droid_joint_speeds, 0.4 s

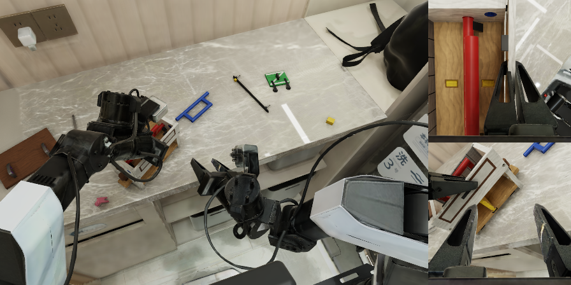R joints 50 109 -38 -57 -34 46, 356 -61 118, 92 25 -29, 3 -80 -60, 56. L joints -33 130 -117 37 -10 18, 447 23 104, 37 -48 -80, -79 -61 0, 6. Camera 81 10 675, 49 -16 -85, -31 -95 0

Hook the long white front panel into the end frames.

[0.00, 0.00, 0.00, 0.00, 0.00, 0.00, 0.45, 0.01, -0.01, 0.09, -0.08, 0.01, -0.01, 1.00]
